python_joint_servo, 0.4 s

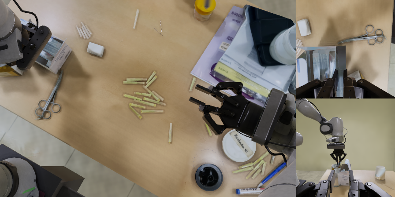R joints -120 -20 113 -137 93 70 -147, 444 -60 319, -6 100 0, 100 6 0, 30. L joints -36 -31 58 -157 37 133 81, 357 417 169, 0 0 -100, -100 2 0, 13. Camera 240 -39 1095, 18 10 -98, 48 -87 0
right.servo_j([-2.098, -0.355, 1.973, -2.392, 1.619, 1.216, -2.569])
right.gripper.move(0.030)
left.servo_j([-0.630, -0.549, 1.014, -2.746, 0.650, 2.326, 1.416])
left.gripper.move(0.013)

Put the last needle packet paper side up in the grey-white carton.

left.servo_j([-0.757, -0.446, 1.128, -2.656, 0.602, 2.363, 1.474])
left.gripper.move(0.000)
